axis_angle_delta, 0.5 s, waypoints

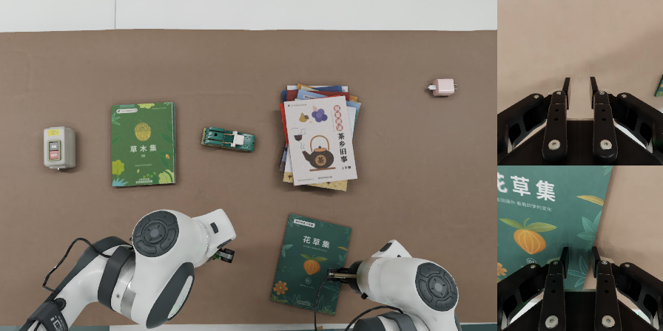R 264 -221 17, -15 18 -97, -11 -98 -16, 32. L 331 97 56, -23 -15 -96, -27 -94 21, 26. Camera 455 11 861, 11 0 -99, -1 -100 0

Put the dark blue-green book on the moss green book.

right position: 0.8 3.7 -2.0; rotation: -0.81 0.53 -0.25 1.9; gripper: 3.2
left rotation: 0.06 -0.39 0.92 0.1; gripper: 2.6
